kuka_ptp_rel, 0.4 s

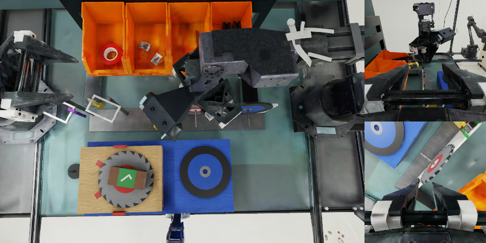R joints 2 11 -9 4 91 -37, -30 -65 219, -7 -6 -100, 78 62 -10, 26. L joints -1 -57 66 -1 -12 -1, -9 185 330, -4 -100 4, -100 4 3, 61. Camera -147 -6 682, 16 -2 -99, -2 -100 2

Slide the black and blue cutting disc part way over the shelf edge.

R: PTP_REL {A1 11.94, A2 12.48, A3 -12.98, A4 -2.61, A5 -0.39, A6 36.71}
R: GRIP(24.7)
